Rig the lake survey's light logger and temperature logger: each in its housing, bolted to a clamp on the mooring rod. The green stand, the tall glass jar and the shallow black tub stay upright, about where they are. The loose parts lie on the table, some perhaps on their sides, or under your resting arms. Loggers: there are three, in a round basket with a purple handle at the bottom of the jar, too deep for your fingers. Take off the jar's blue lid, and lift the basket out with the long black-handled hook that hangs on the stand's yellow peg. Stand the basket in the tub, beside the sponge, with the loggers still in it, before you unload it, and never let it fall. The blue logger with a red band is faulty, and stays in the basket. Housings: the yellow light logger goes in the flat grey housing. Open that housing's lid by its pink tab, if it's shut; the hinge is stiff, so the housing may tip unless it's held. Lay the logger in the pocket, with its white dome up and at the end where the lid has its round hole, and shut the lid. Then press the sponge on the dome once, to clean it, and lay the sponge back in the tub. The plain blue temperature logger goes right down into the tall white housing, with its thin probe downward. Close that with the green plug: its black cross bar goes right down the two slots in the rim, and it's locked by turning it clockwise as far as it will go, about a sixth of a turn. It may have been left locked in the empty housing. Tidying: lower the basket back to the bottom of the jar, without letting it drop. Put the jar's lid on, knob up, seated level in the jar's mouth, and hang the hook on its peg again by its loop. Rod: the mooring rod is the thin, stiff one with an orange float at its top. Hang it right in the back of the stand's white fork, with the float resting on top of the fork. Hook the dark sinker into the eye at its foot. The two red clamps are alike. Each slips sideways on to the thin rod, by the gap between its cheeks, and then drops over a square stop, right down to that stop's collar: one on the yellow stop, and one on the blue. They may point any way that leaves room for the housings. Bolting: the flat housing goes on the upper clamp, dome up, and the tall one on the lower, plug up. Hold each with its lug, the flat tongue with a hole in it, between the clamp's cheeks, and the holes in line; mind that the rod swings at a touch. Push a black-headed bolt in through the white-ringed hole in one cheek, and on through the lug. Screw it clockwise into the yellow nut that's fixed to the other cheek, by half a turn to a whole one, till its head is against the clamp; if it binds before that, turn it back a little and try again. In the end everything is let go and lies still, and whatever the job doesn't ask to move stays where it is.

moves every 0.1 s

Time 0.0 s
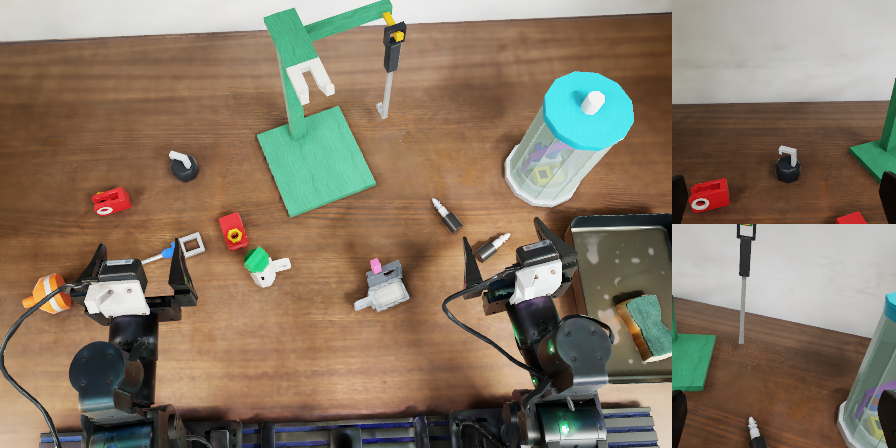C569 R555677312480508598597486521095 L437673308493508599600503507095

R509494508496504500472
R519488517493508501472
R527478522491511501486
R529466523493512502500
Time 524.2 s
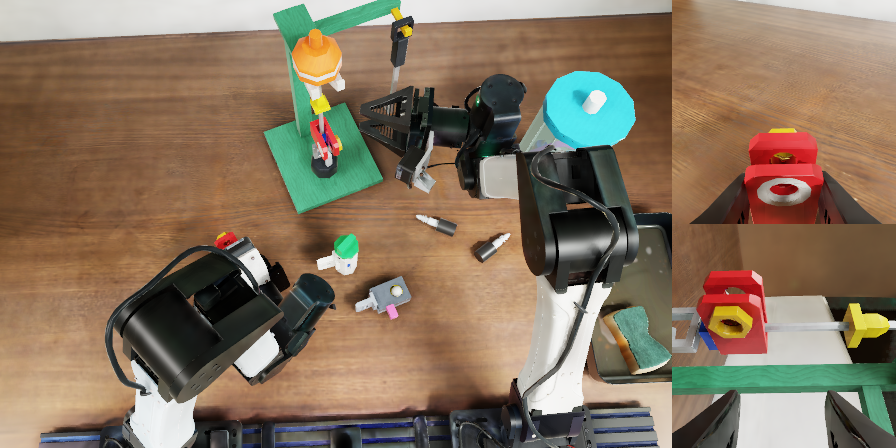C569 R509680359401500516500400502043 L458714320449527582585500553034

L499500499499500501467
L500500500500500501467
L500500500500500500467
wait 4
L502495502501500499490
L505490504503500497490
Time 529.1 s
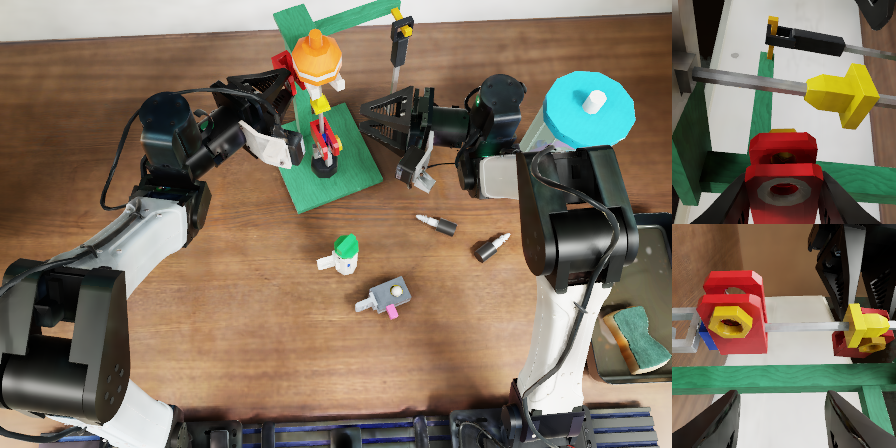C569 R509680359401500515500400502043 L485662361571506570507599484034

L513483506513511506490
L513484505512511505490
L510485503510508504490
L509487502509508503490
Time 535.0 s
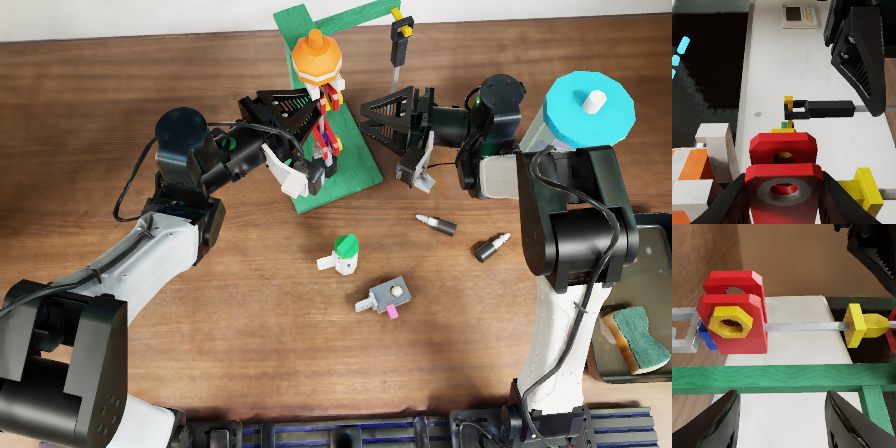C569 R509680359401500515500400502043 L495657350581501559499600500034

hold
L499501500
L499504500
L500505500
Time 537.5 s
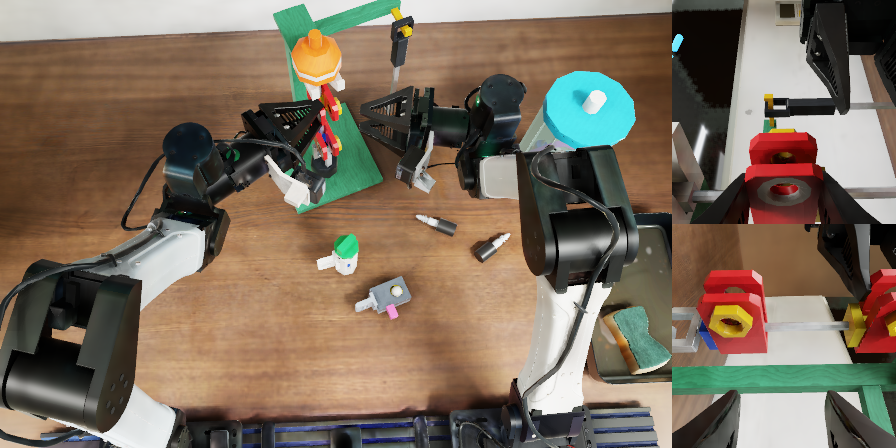C569 R509680359401500515500400502043 L495664350580500560499600500034

hold
L500500500500500500526
L500500501500500500526
L500500501500500500521
hold
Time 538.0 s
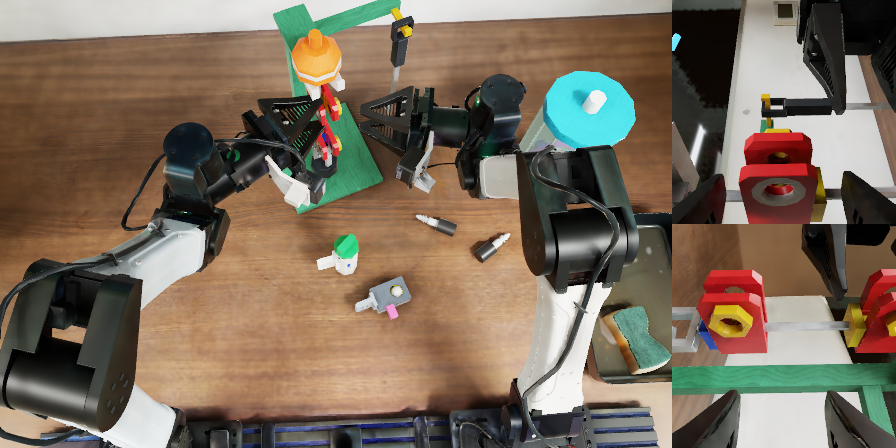C569 R509680359401500515500400502043 L495664350580501560499600500058

L500498500
L500498500
L500498500
L500498500
L500498500
L500498500
L500498500
L500498500
L500498500
L500498500
hold
L499498500
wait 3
R502500498495502500514 L495493500502499500500
R504501497491504501514 L489488500503498500500
R507501495485507501507 L483489493503498500500
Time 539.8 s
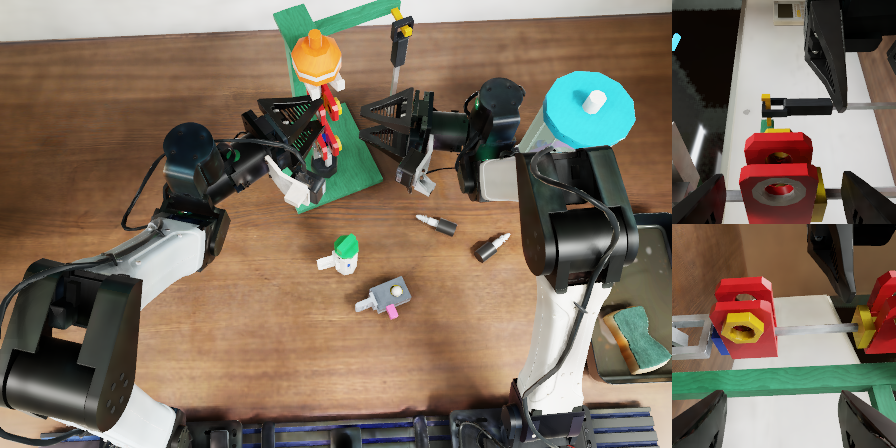C569 R510683358401501516500400508056 L494664350580501561499600500058

R509497496481510502500 L477489486503499500500
R512492497480512503500 L474498480501500500500
R513489499479513503500 L477506476499502501500
R513491499477514503500 L486507482499503501500
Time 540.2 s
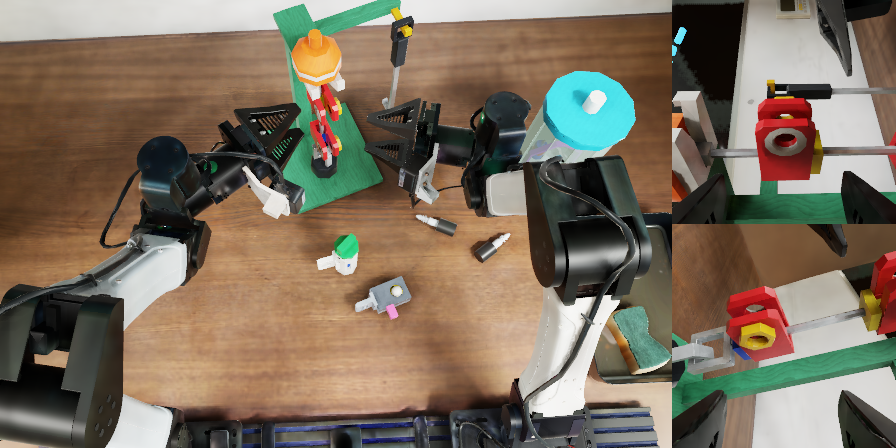C569 R512684355403504524504405530056 L487664346579501562499600500058

R513491499477514503500 L493501488
R513491498478514504500 L497498492
R513492498478515504500 L496498494
R513493498477515504500 L495498495
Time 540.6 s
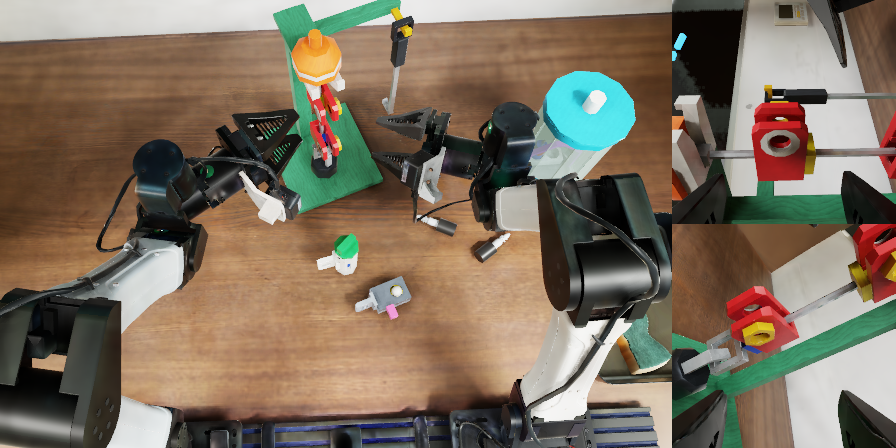C569 R515685353406509534511415552056 L487664344580501560499600500058

R513493499477515504500 L495498495
R514492499478515504500 L497498496
R514492498479515505500 L498499497
R514492497479515505500
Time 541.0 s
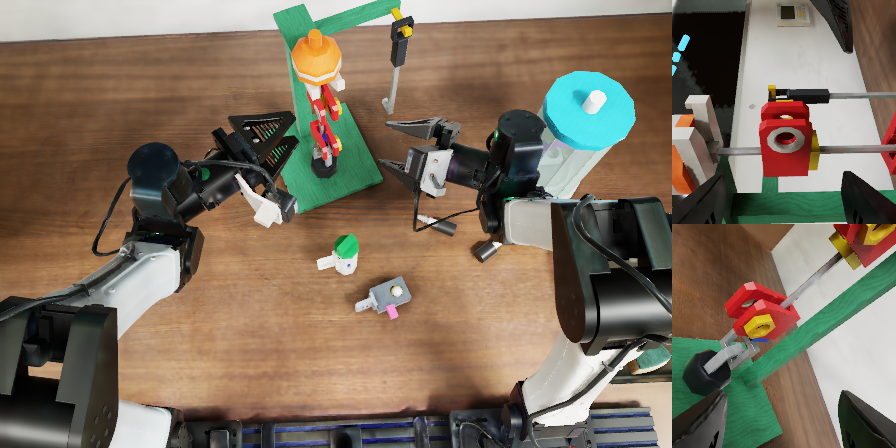C569 R518685351411515542521431569056 L486663343580500560499600501058

R514493497478515505500
R515493497478516505500
R515493497479516505500
R515493497479516505500
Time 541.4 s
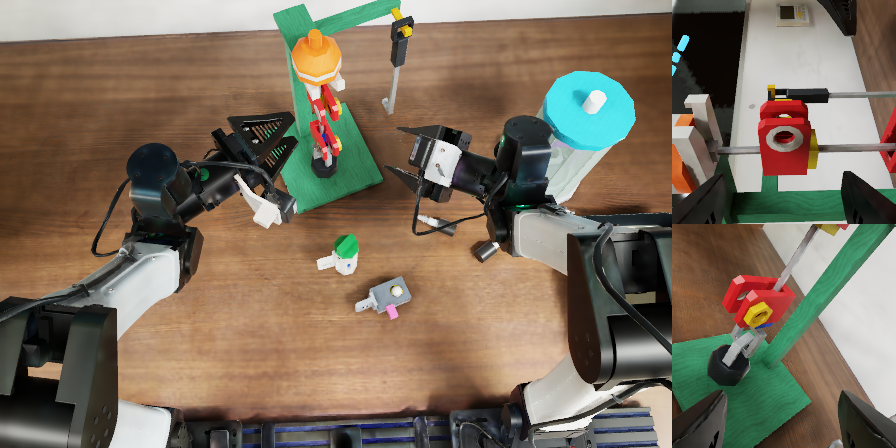C569 R522685348416524549534451581056 L486663343580500560499600501058

R514494496480516505500
R514493496480516505500
R514494495480517505500
R514493496480517505500
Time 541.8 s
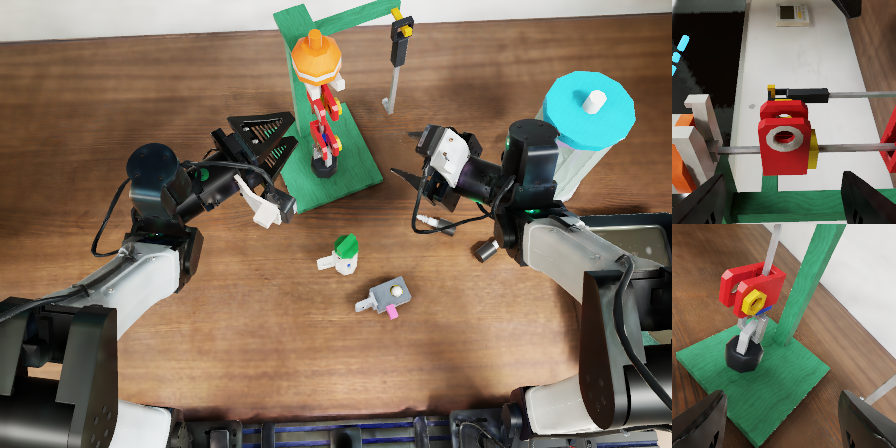C569 R525685346423533554547472584056 L486663343580500560499600501058

R514494495481517505500
R514493495481517505500
R513493495481517505500
R513492496482518505500
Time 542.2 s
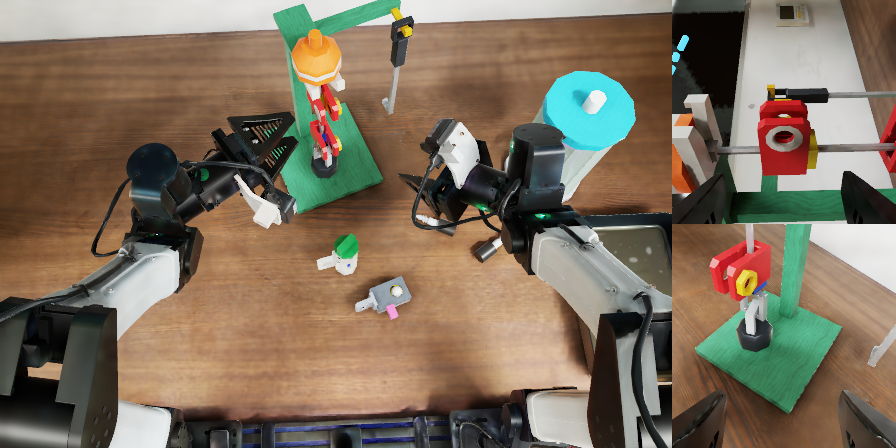C569 R529686342430544556560495580056 L486663343580500560499600501058

R513490498483518505500
R514487499484519505500
R513485501485519505500
R513481502487519504500
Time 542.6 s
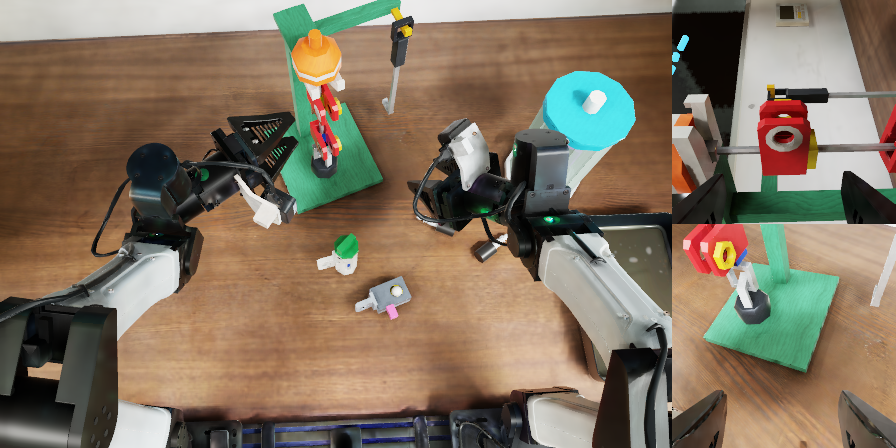C569 R533688337438555556573515566056 L486663343580500560499600501058

R512481502487519504500
R512482502488519503500
R511482502488520503500
R511483501488520502500
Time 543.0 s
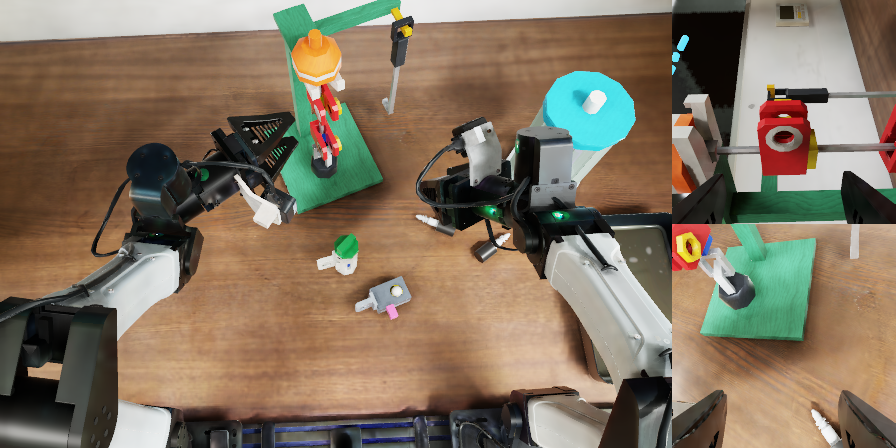C569 R536688334447566554584529547056 L486663343580500560499600501058

R512483501488520502500
R512484501489521502500
R512484501489521501500
R512485500490522501500
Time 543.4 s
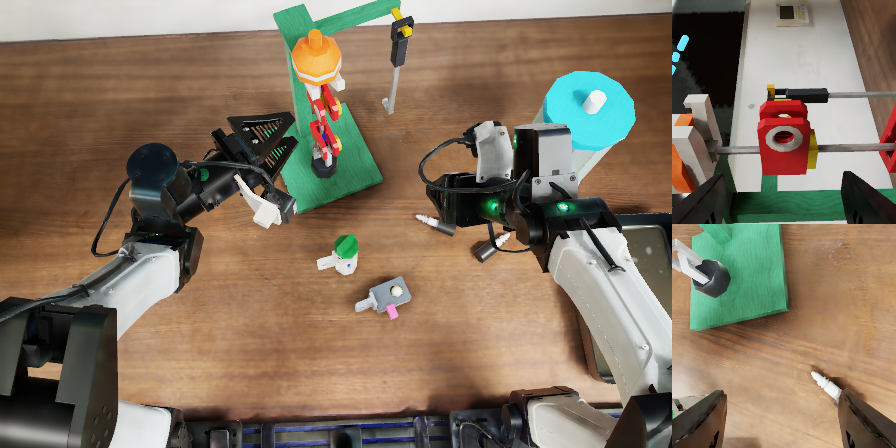C569 R540688331457576549590536523056 L486663343580500560499600501058

R513486501490522500500
R514487500490523500500
R515488501491523499500
R515491501491523498500
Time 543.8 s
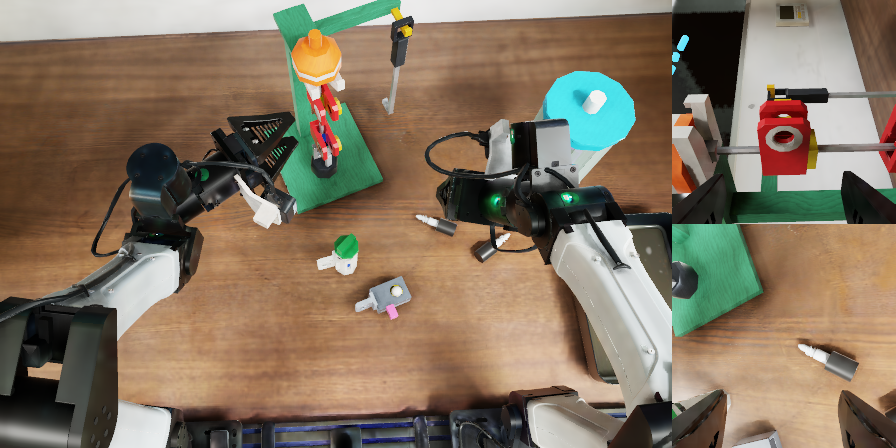C569 R544688328467584544593538497056 L486663343580500560499600501058

R515494500491523497500
R516497500491524496500
R517500500490524496500
R518503500491525495500
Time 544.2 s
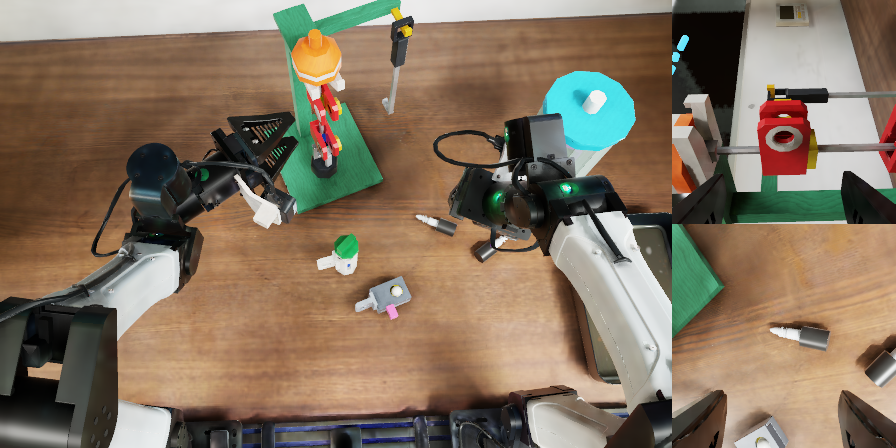C569 R548689325479591537590532472056 L486663343580500560499600501058

R518503500491525494500
R518505500492525493500
R519506501493525492500
R520508500494526491500
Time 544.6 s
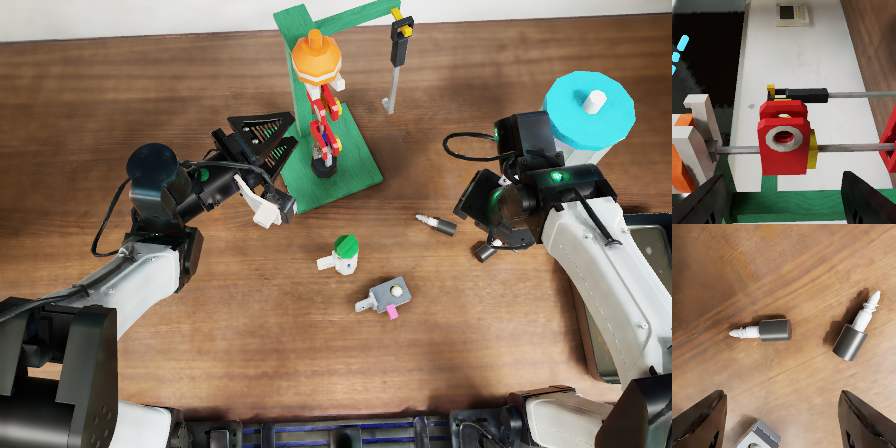C569 R553694322493596528583521448056 L486663343580500560499600501058

R520510499494526490500
R521512500495526489500
R522514500496526488500
R522515500497524488500
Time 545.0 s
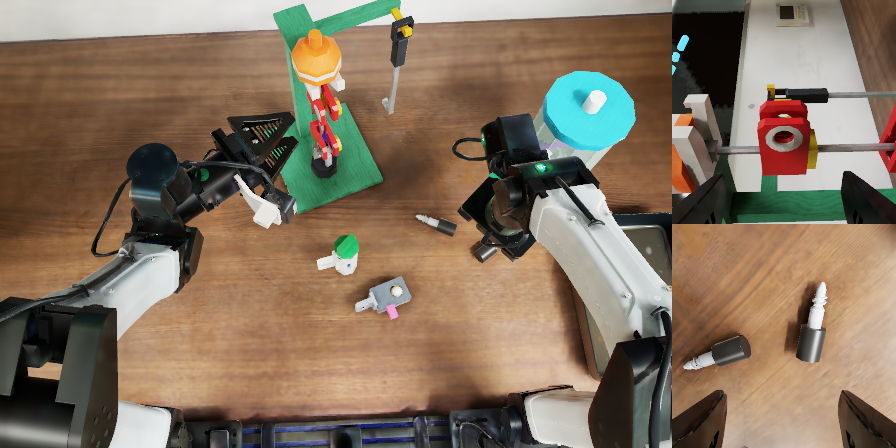C569 R559700320507598519569509428056 L486663343580500560499600501058

R520514499498521488500
R516511499499516490500
R512511500500510492500
R509511501500506494500
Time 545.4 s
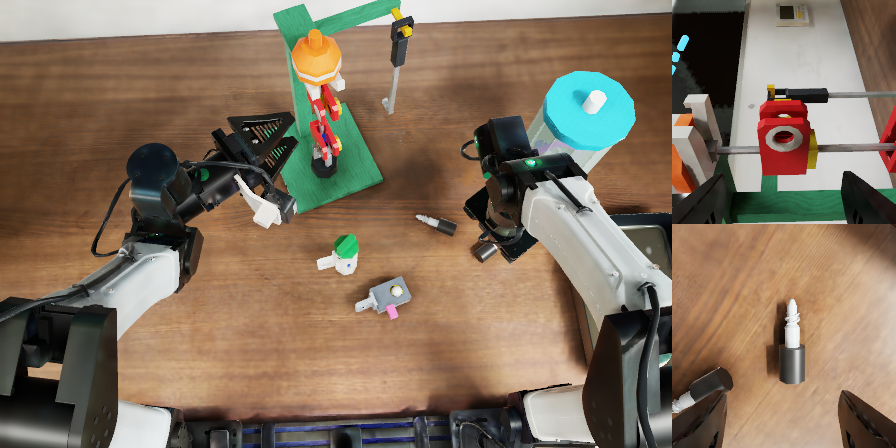C569 R562703320516598515557503418056 L486663343580500560499600501058

R508513500500503496500
R507512499500502496500
R507512499499501496500
R508512499499501496500
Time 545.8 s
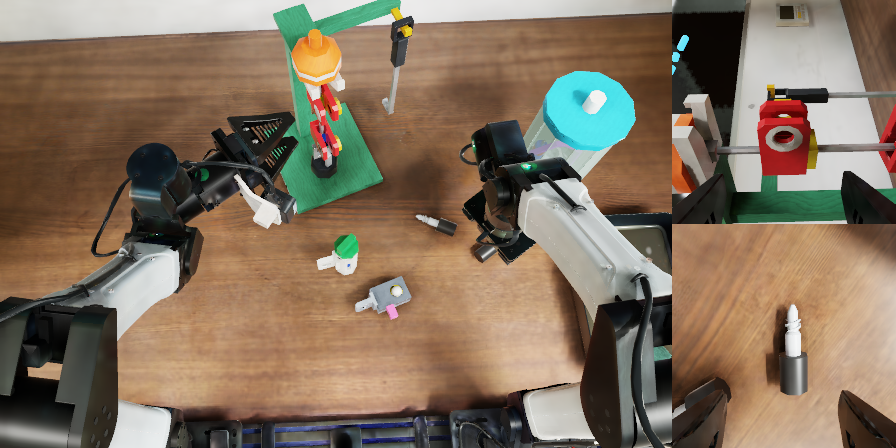C569 R562706321517597516557503418056 L486663343580500560499600501058

R508512499499501497500
R508509498499501497500
R507506499499501497500
R506504499499500497500
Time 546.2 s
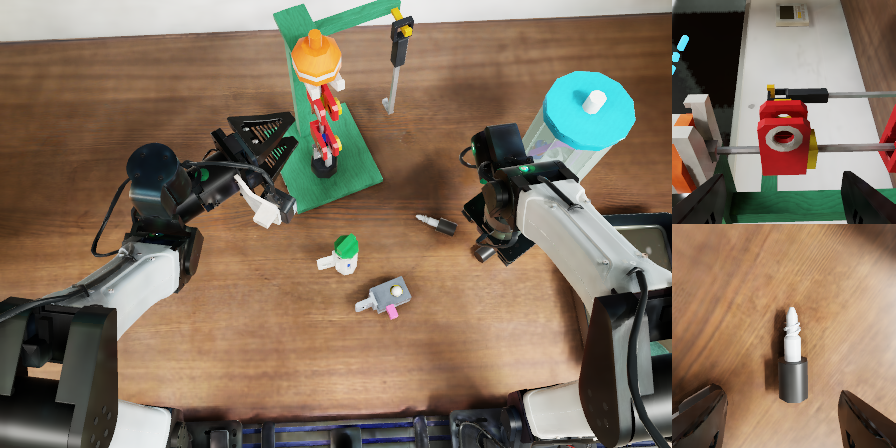C569 R563708321517597515556503417056 L486663343580500560499600501058

R506504499499500497500
R506503499500500497500
R506503499500500497500
R505503498499500497500
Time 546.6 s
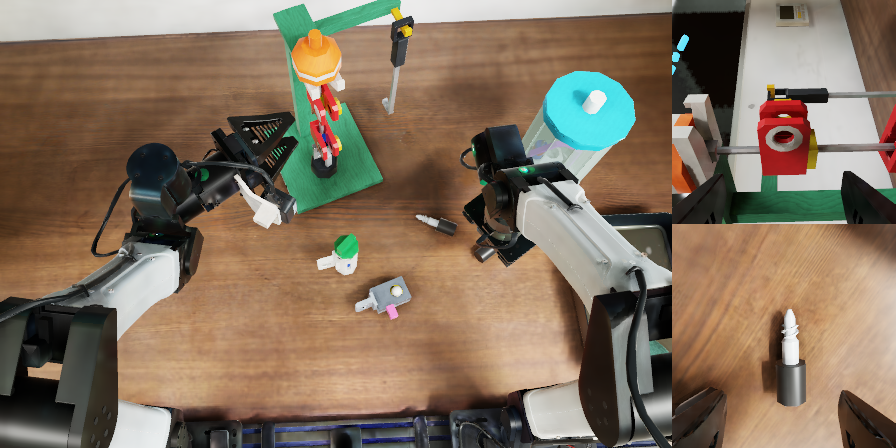C569 R563709320518597515556503417056 L486663343580500560499600501058

R504501499
R503501500
hold
hold
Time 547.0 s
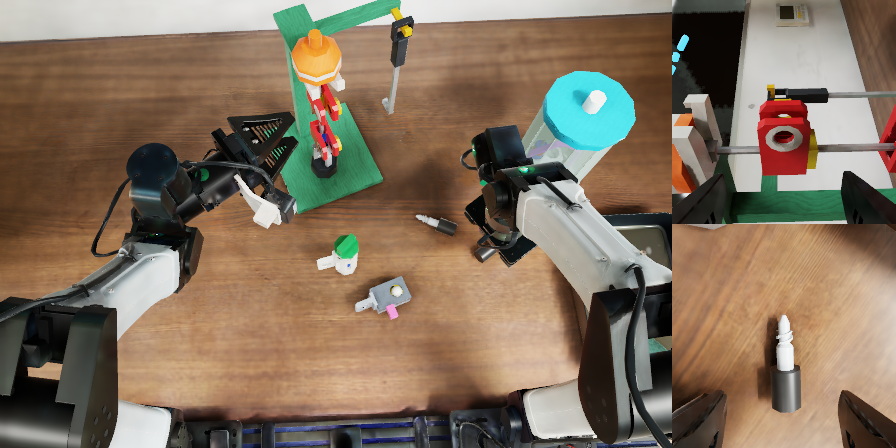C569 R564709320520597515556501417056 L486663343580500560499600501058

hold
hold
R501507498499500499500
R503513496498499498500
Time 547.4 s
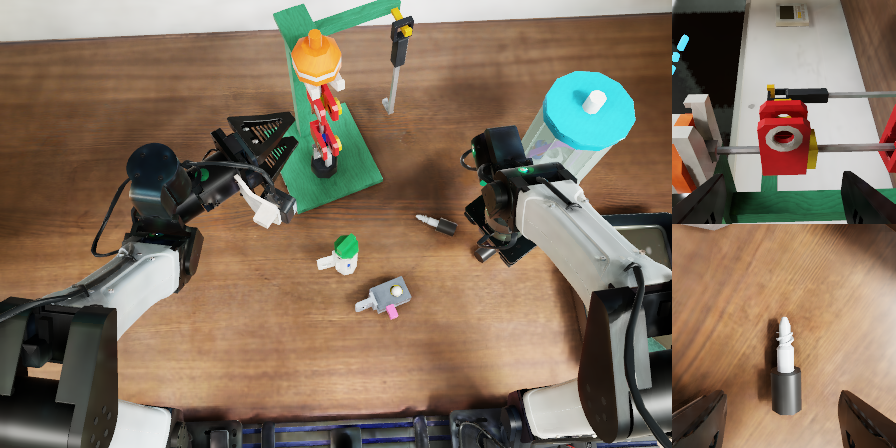C569 R565710320520597515556501417056 L486663343580500560499600501058

R504518496498499498500
R504519497498499498500
R504519500
R504517500
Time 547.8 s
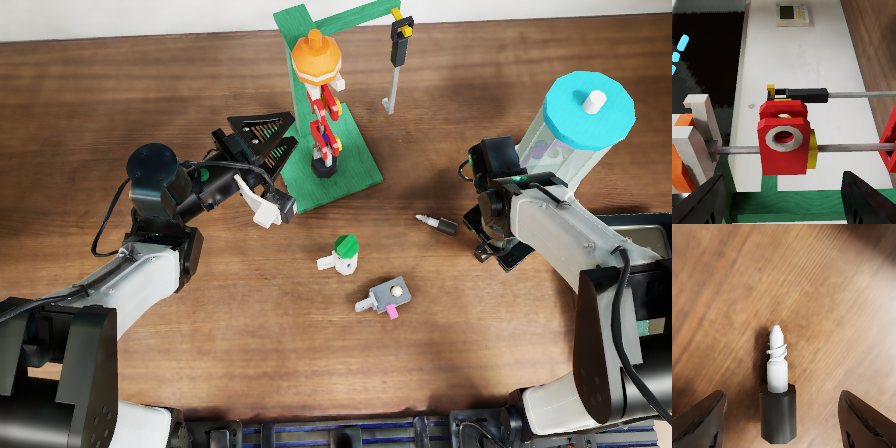C569 R566717320522597513557499418056 L486663343580500560499600501058

R504515500
R503511501
R502509502500499500500
R502508503
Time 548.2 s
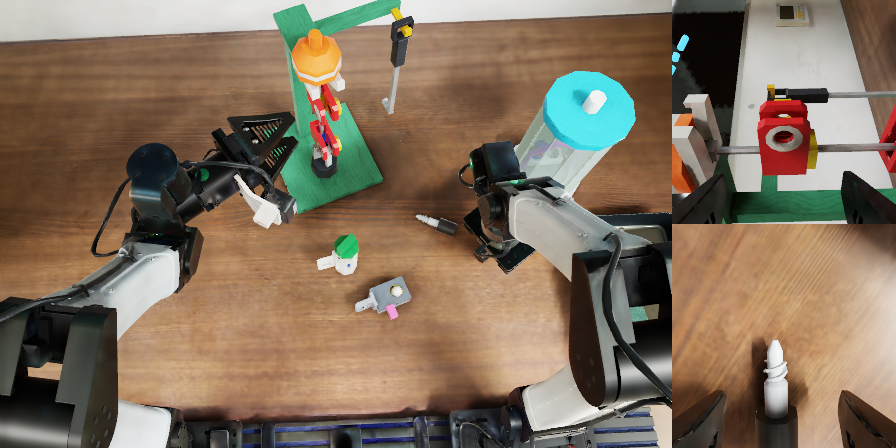C569 R567720321522597514557499418056 L486663343580500560499600501058

R501507503501499500500
R501508504
R501507503501500500500
R501505501
